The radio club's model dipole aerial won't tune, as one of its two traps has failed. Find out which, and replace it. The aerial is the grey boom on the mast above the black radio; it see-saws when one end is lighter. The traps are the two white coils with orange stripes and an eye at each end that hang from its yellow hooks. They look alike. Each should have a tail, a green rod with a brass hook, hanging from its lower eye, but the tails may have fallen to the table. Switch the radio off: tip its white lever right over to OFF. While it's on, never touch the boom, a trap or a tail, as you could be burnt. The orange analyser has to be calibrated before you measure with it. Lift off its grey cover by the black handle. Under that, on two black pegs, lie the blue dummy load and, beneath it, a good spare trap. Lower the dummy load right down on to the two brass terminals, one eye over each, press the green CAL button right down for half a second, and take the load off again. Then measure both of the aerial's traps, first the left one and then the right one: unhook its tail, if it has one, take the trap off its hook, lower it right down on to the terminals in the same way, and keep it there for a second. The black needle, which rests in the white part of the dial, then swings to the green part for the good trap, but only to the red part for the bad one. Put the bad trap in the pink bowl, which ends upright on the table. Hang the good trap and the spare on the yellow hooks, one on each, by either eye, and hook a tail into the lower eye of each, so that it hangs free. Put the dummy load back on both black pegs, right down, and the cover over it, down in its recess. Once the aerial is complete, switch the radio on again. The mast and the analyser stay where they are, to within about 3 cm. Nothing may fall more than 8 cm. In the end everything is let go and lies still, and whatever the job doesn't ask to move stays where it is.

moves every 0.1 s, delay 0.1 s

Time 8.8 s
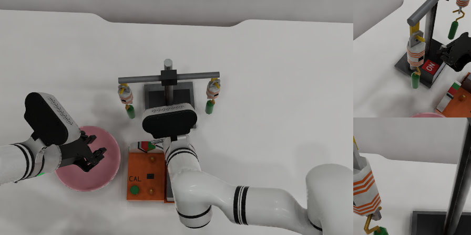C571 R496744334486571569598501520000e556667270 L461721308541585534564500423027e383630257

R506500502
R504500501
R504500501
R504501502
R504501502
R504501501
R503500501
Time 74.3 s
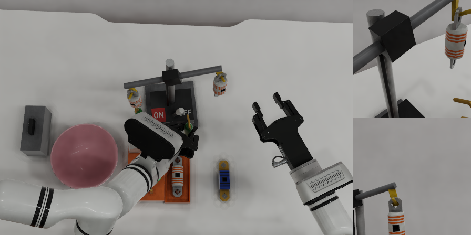C571 R542715330457500590590499543041e595672230 L504729319546564561580500440017e418657275

R485498499 L468488496e460493480
R485498499 L467486499e461495476
R489498499 L474491500
R489498500 L475492500
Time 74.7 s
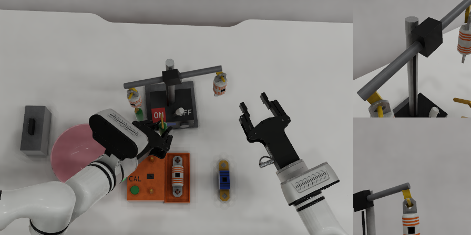C571 R536714330457500590590499543041e593673229 L492725319547564560578500438017e403652270

R487499500 L473489500500499500490
R485498499 L468489502e474488479
R487498499 L471490501500498500490e476490477
R488498499 L472495499
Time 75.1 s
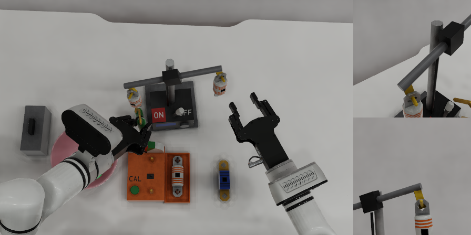C571 R531714330457500590590499543041e591675229 L481720320547564561579501439017e394647264

R487498499 L474498498
R487498499 L477500498
R487498499 L478500498499498500490
R493499500 L480500498
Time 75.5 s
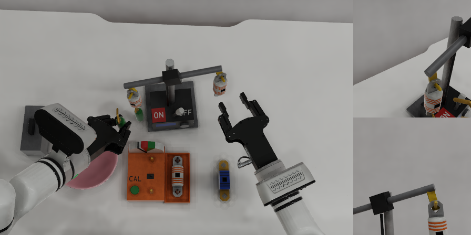C571 R526714329457500590590499543041e589676228 L472720319546564561580500440017e387643258

R498499500 L482500498e490496483
L484500498e491498483
L484502498
L484503499
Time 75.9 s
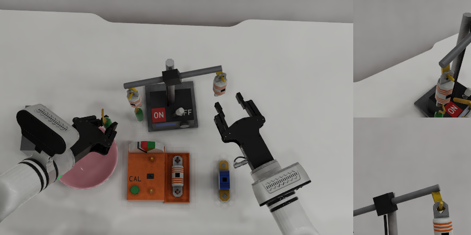C571 R525713329457500590590499543041e588677228 L466719319546564561580500440017e384641253

L485502499
L486502499500498500490
L488502499
L491502498
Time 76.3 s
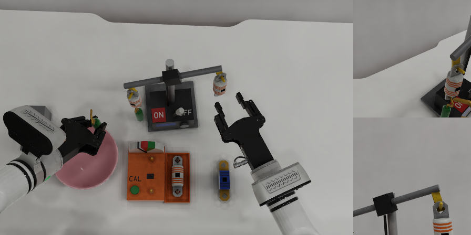C571 R525713329457500590590499543041e588677228 L461720319545564562581500441017e381639249

L491501499
L491501499
L490502499
L492502499
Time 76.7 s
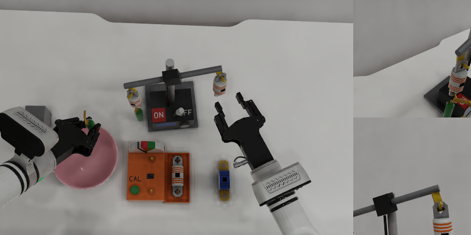C571 R525713329457500590590499543041e588677228 L458720318545564562581500441017e380638247

L495501500
L498500500
hold
hold
